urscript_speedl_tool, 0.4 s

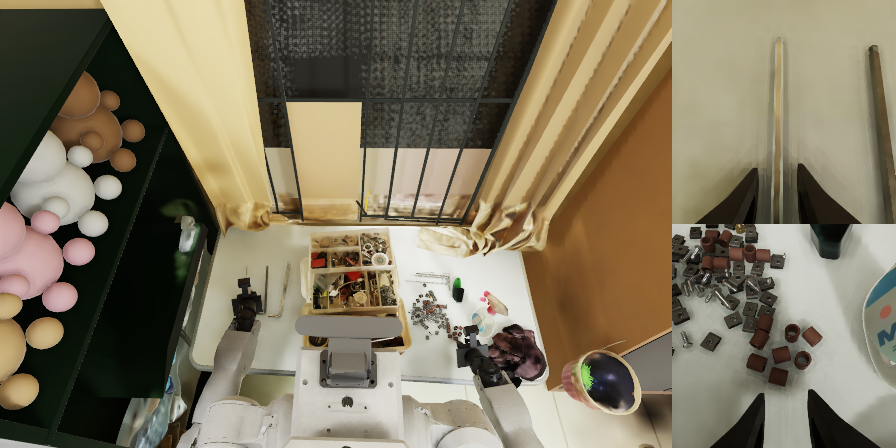R 398 1377 433, -10 69 72, 99 -1 15, 26. L -360 1397 626, -19 61 77, 98 8 18, 23. Camera 1424, -2 83 56, 100 2 0

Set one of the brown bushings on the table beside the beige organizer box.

speedl(in_tool([0.000, 0.000, 0.000, 0.00, 0.00, 0.00]), a=5) # right
rq_move(178) # right
speedl(in_tool([0.040, -0.001, -0.026, -0.01, 0.06, 0.00]), a=5) # left
rq_move(187) # left
